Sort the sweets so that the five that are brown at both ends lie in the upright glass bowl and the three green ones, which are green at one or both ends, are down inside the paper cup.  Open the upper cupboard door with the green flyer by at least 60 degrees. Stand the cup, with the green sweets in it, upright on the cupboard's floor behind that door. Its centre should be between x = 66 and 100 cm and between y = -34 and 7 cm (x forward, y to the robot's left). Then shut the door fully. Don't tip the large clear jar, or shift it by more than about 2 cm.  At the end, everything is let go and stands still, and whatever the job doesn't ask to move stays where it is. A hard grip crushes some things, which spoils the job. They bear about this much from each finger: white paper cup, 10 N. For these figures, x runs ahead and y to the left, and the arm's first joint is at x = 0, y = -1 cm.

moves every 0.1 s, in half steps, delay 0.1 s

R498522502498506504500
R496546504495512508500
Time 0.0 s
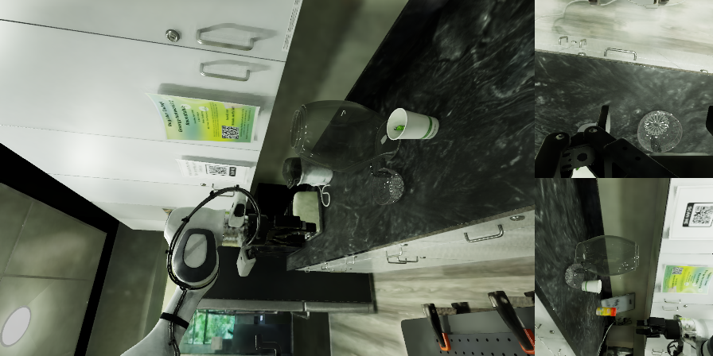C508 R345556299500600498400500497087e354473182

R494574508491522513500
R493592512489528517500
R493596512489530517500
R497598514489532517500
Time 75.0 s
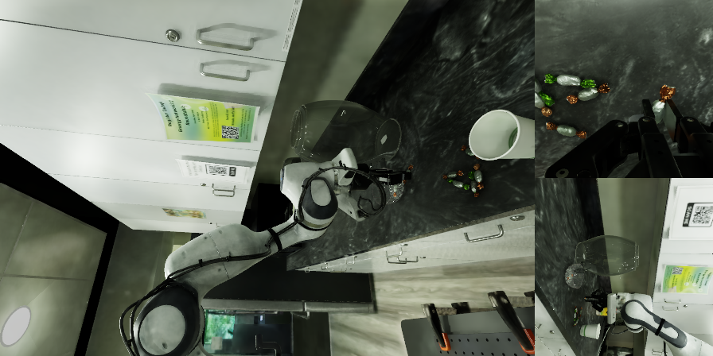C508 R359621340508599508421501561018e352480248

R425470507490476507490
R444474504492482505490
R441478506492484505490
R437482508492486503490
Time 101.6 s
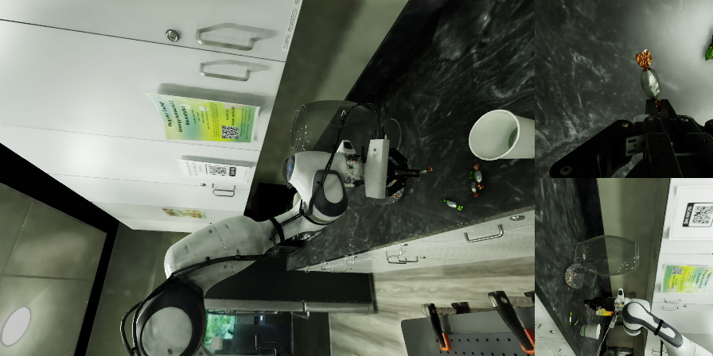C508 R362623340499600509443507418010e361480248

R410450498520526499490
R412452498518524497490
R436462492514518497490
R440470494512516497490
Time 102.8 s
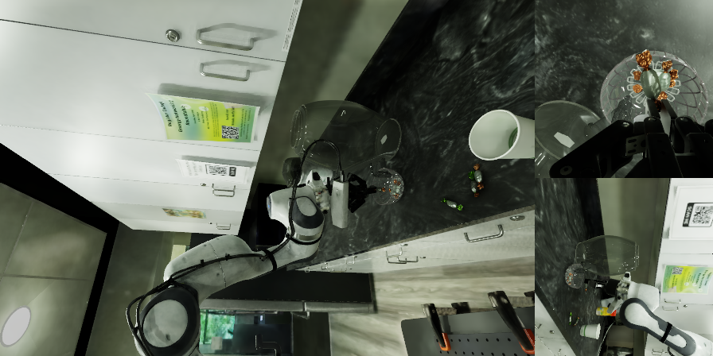C508 R326616345502597525430519431010e348479247

R473570516502506498490
R483568515
R491544513
R495522512
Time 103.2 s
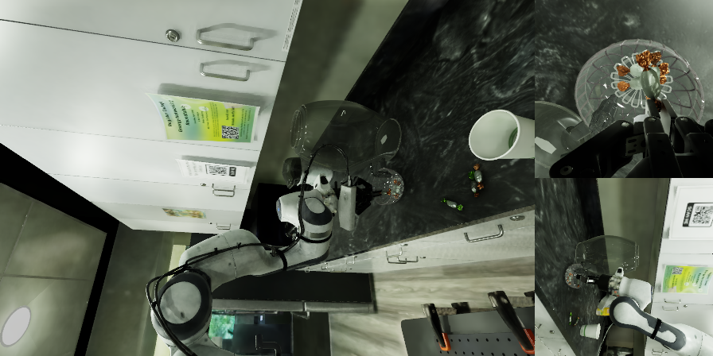C508 R322626346502597524429518432010e346483253

R499506510504502498514
R501498508504502498510
R502496504504502498510
hold
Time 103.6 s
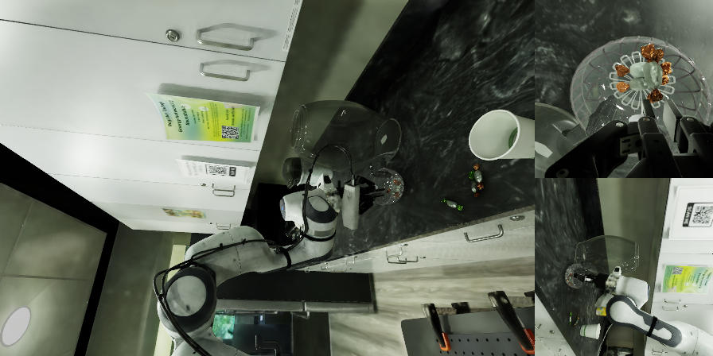C508 R322627348502597525429519432021e345485255

hold
hold
hold
hold
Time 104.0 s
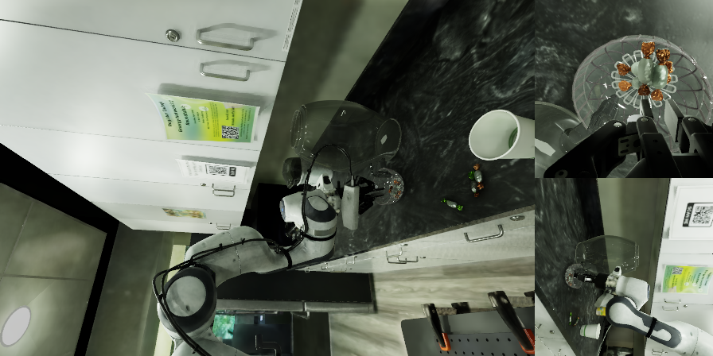C508 R322627348503597526428520433020e345484255

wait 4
R508480495
R517458489
R540446476491500509500
R563442462483498519500
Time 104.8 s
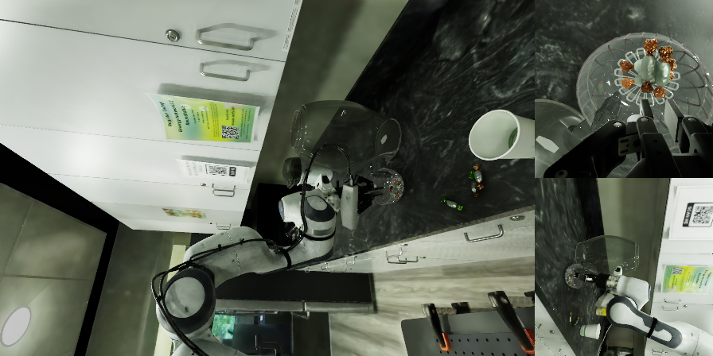C508 R323624349501596526427519434020e347483253

R565452456483496519500
R578466447482492523500
R576480439480492527500
R566490438480490527500
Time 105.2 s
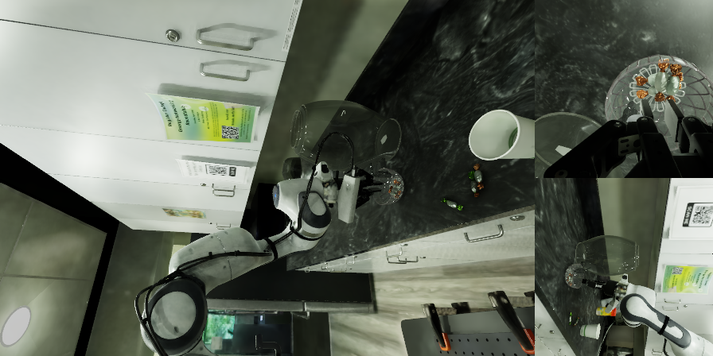C508 R334619345490598518425505434020e355480248

R568492438486490523511
R564494434493490522511
R565496430497490520509
R546494439499492516500
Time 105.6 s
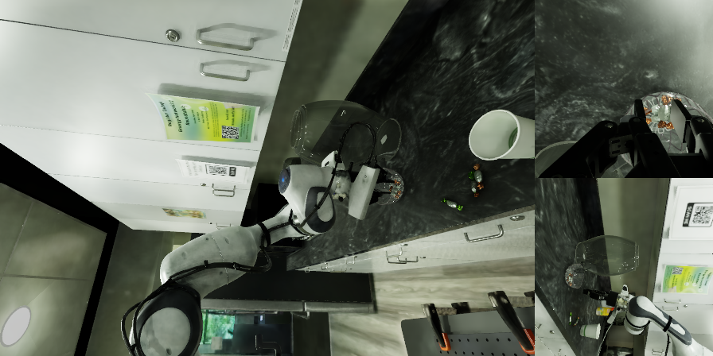C508 R346620338478597513427493432031e362478245

R548494439505492512500
R548496435509492511500
R557498427513492509500
R548496441514492505500
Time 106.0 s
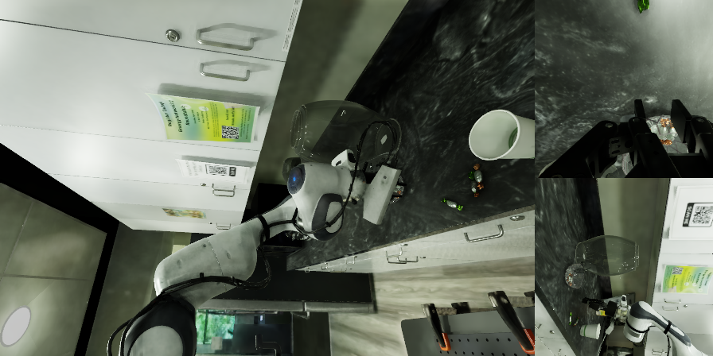C508 R354621331472595515428490431031e364477241

R554496441516494503500
R556498439518494503500
R564500434520494503500
R552498445516494501500
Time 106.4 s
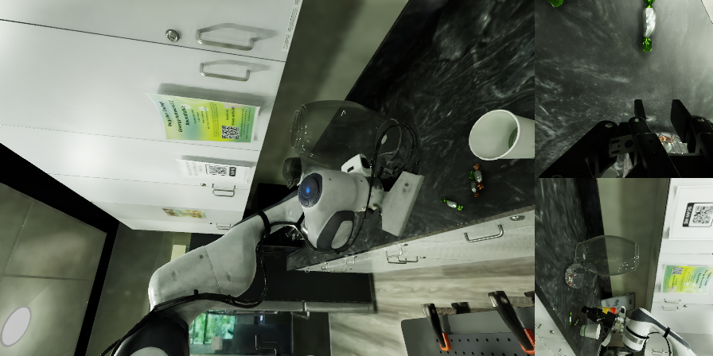C508 R363622323469592522429492430031e365476237

R547502451516494501500
R539504456516494501500
R533506460516494503500
R530506464514494503500
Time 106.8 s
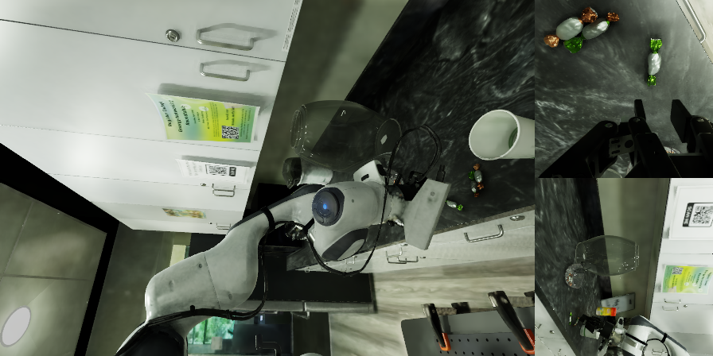C508 R372624317468591527429496429031e367475235

R524502469512494503500
R509506483510494503500
R497508492510494505500
R490512499508496505500
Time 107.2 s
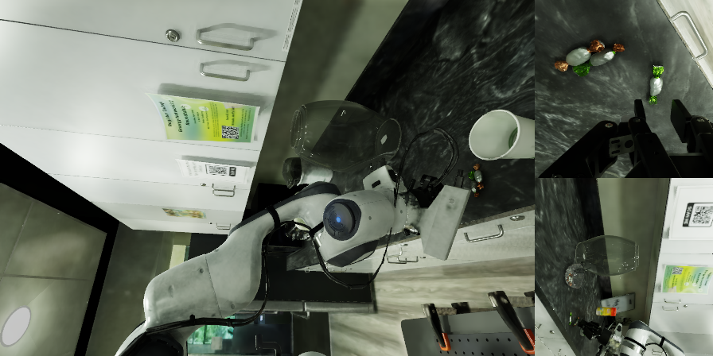C508 R375626314468590530430499429031e368475234

R488516501506496504500
R490518503506496502500
R494520508506498502500
R495516512506498502500
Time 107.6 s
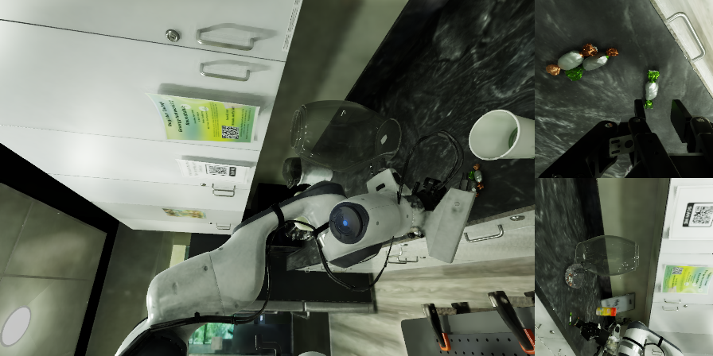C508 R374628312467589530430498428031e370476235

R495510514506498502500
R497504516508498501500
R499500516508498501500
R497498514506498500500
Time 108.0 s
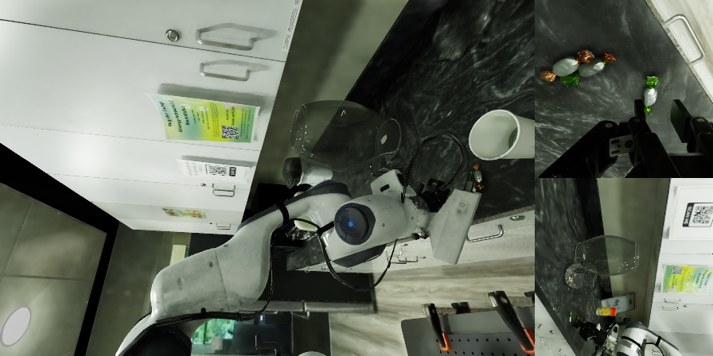C508 R374630312466589530431498428031e372477237

R497496514506498500500
R497498512
R499498508
hold
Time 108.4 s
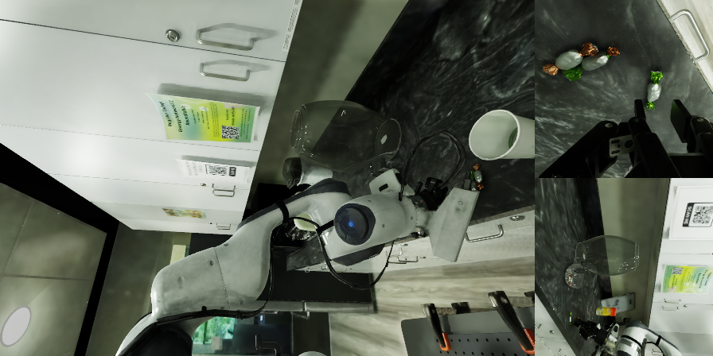C508 R373629314466588532431500428031e372477237

hold
hold
hold
hold
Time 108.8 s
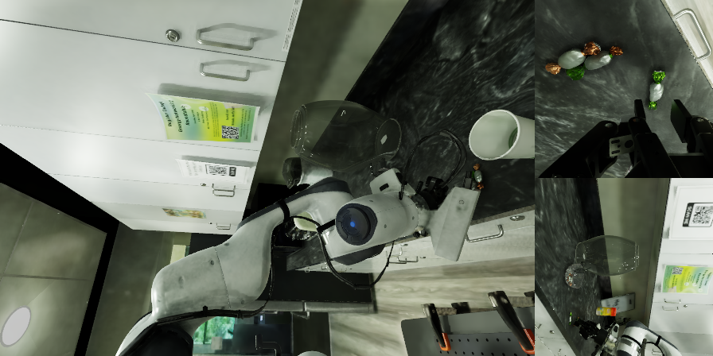C508 R374629314466588532431500427031e373477237

hold
R496512500
R494526502
R492534503
R490538505
R489534509
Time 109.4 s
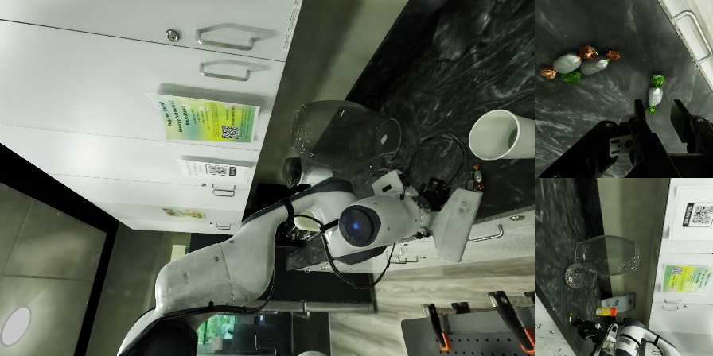C508 R373633314466588533431500428031e375479239

R491530511
R493524510
R495518508
R496516506
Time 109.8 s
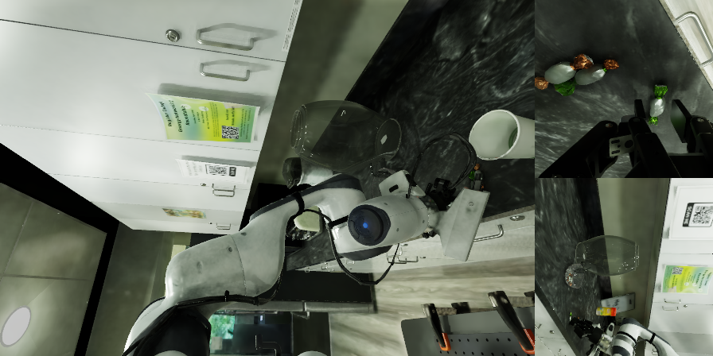C508 R372636315465588533431500428031e379482242

R498514504
R498510504
R498506502
R498504502500500498468
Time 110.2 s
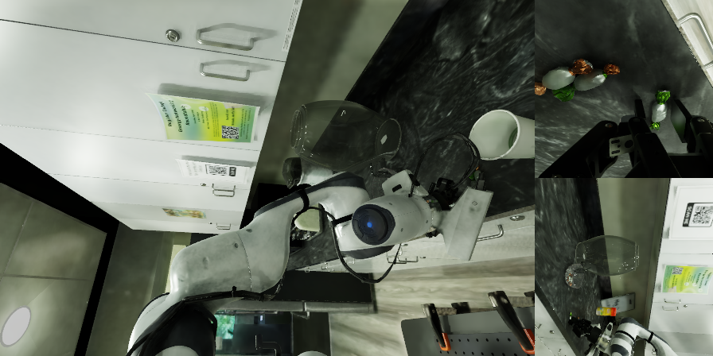C508 R372638316465588533431500428031e381483243

R498504500500500498468
R496504500498498500470
R496506498498498500481
R496504498498498500486
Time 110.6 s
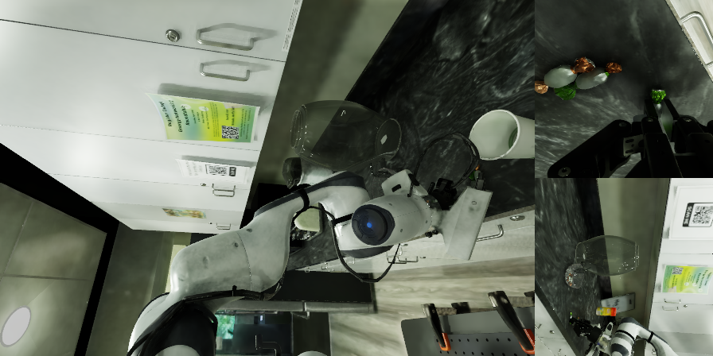C508 R372637316466588533431500428013e381483243

R496504498498498500486
R498504498498498500486
R498504498
R498504498
R498504498
R500504498
R500484498
R500462496
R500434496
R500408494
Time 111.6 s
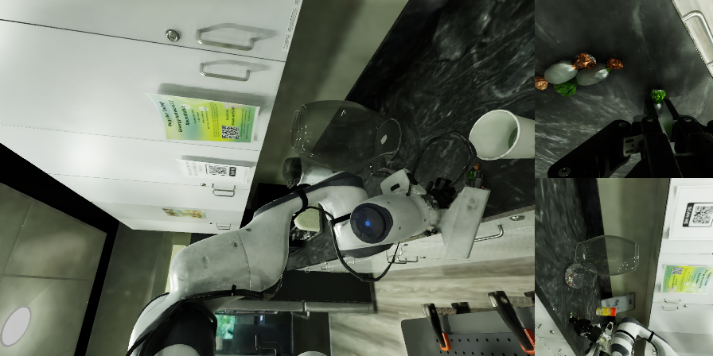C508 R372636317465588533432500427013e379482242

R499418486
R497440478
R496464472
R494480470494502500490
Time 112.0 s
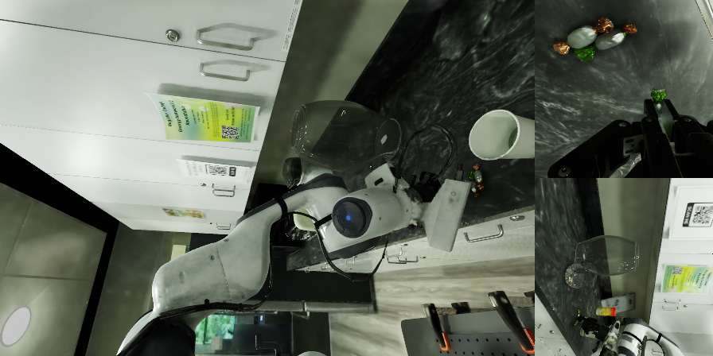C508 R372627319466588534432502427013e372477238

R496488474494502502490
R496490476
R497488482
R499488490
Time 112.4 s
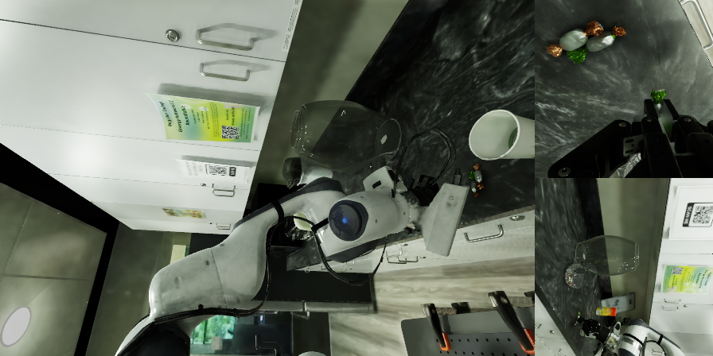C508 R372627316465588533431500427013e370476236

R498492496
R500496500
hold
hold
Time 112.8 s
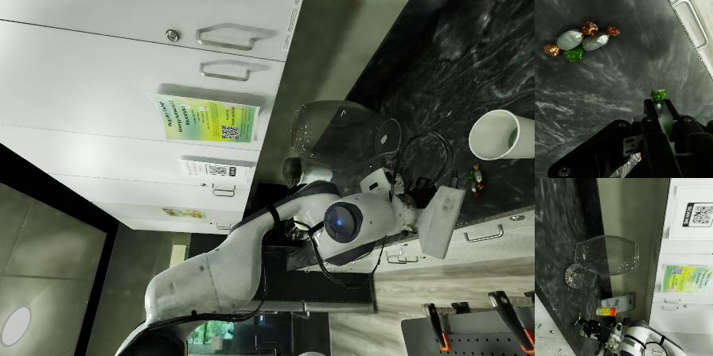C508 R372625315466588532431500428013e368475235

R500504502
R500504502
R500504502
R500504502
R500504502
R500504502
R500504502
R500504502
hold
R502502504
R502500504
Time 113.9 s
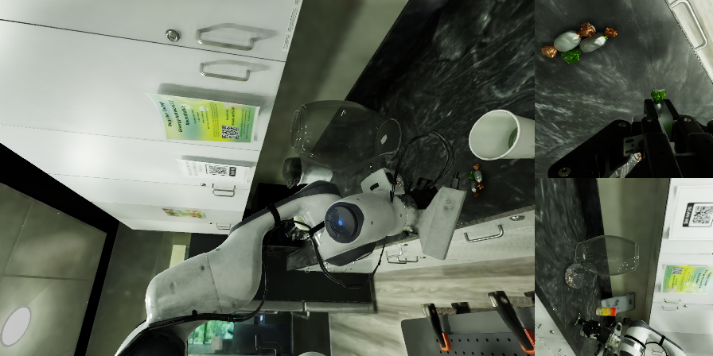C508 R371626315466588532431499428013e368475235

R504498504
R504498504
R524486506498506498490
R542474507494514496490
R574452505488528493490
R596432504485540489490
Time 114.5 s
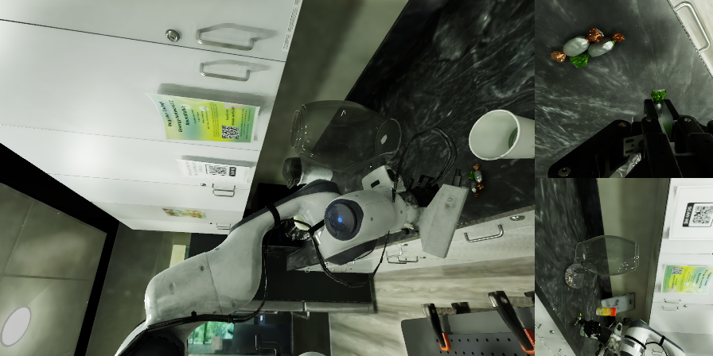C508 R376624316468590531428498431013e367475233

R610414501481546487490
R614404499479550487490
R614402497479552489490
R614406497479554489490
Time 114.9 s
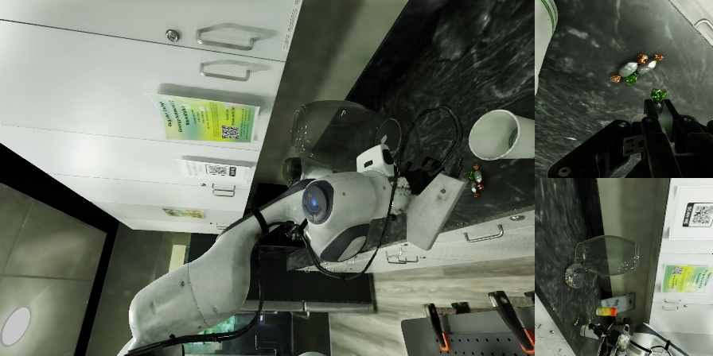C508 R395613317482594527414499449013e364473229

R606426501477550490490
R598444506474544492490
R578462509476536494490
R575480519474534494490
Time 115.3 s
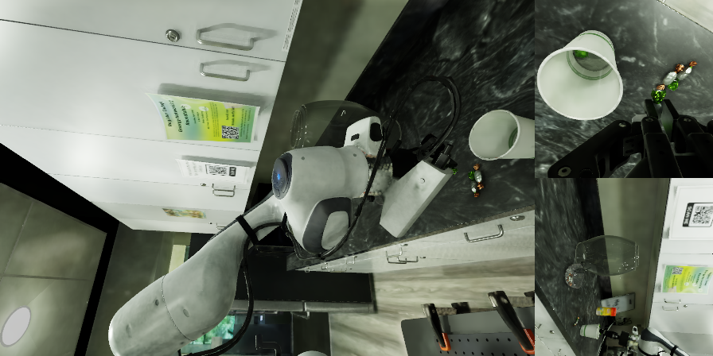C508 R411603317494598519405500469013e364472226

R578494529470534494490
R566504532474528496490
R558534536480524499490
R548562533482520499490
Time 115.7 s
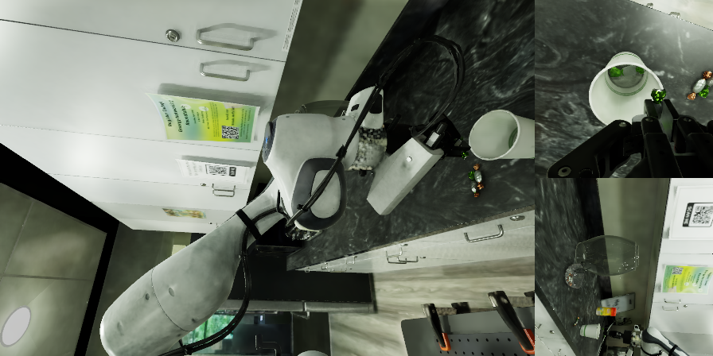C508 R422602319500600506402501482013e370474229

R528560528486516501490
R510572525492510501490
R499578520496506502490
R495572518
